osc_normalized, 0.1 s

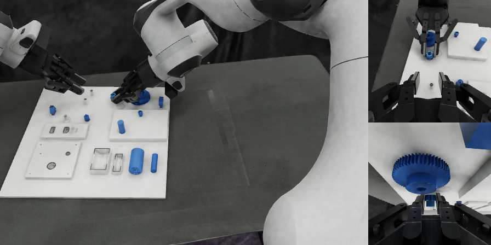R 646 41 27, 12 77 -63, -99 15 0, 20. L 655 146 77, -6 -71 -70, -100 8 0, 33. Camera -120 -5 707, 67 -13 -73, -18 -98 1

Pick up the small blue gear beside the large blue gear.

[0.008, 0.001, -0.005, -0.001, -0.002, -0.006, 1.00, 0.000, 0.000, 0.000, 0.000, 0.000, 0.000, 0.22]
